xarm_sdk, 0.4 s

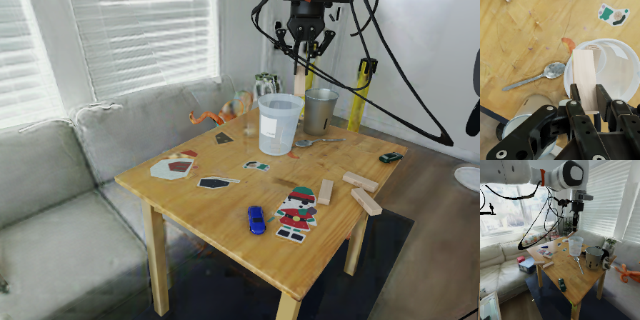R 619 -92 224, -2 6 -100, 87 49 1, 24. Camera 323 605 420, 48 -71 -52, -83 -56 0
arm.set_servo_cartesian([619.4, -92.3, 223.9, 179.4, -3.8, 119.3])
arm.set_gripper_position(228)

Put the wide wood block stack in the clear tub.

arm.set_servo_cartesian([650.0, -94.8, 222.9, 180.2, 3.8, 119.9])
arm.set_gripper_position(0)
